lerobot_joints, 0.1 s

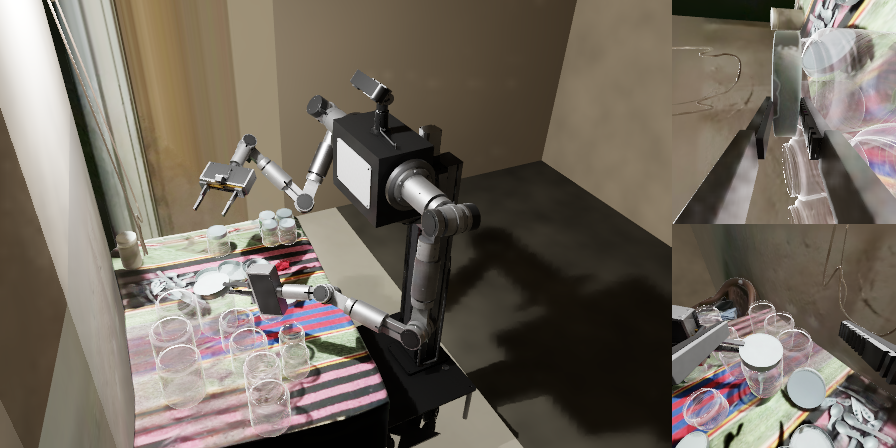R joints 131 -112 -52 -111 31 107 -59, 576 -176 342, 67 67 -31, 71 -70 0, 92. L joints -98 -81 149 -98 29 22 48, 595 6 173, 69 -70 -21, -15 14 -98, 21. Torso joints 652. Base. Head 0 52. Camera 900 1368 1335, -36 -74 -56, -90 44 0
{"right_j1.pos": 130.5, "right_j2.pos": -111.9, "right_j3.pos": -52.1, "right_j4.pos": -110.8, "right_j5.pos": 30.7, "right_j6.pos": 107.3, "right_j7.pos": -58.6, "right_grip.pos": 99, "left_j1.pos": -98.0, "left_j2.pos": -81.4, "left_j3.pos": 148.8, "left_j4.pos": -97.7, "left_j5.pos": 28.9, "left_j6.pos": 21.7, "left_j7.pos": 48.4, "left_grip.pos": 22, "t1.pos": 652.2, "forward.pos": 0.0, "left.pos": 0.0, "turn_left.pos": 0.0, "pan.pos": 0.0, "tilt.pos": 52.0}

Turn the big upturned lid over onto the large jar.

{"right_j1.pos": 130.5, "right_j2.pos": -111.9, "right_j3.pos": -52.1, "right_j4.pos": -110.8, "right_j5.pos": 30.7, "right_j6.pos": 107.3, "right_j7.pos": -58.6, "right_grip.pos": 100, "left_j1.pos": -97.6, "left_j2.pos": -81.4, "left_j3.pos": 148.5, "left_j4.pos": -97.5, "left_j5.pos": 29.1, "left_j6.pos": 21.1, "left_j7.pos": 48.5, "left_grip.pos": 9, "t1.pos": 652.2, "forward.pos": 0.0, "left.pos": 0.0, "turn_left.pos": 0.0, "pan.pos": 0.0, "tilt.pos": 51.9}
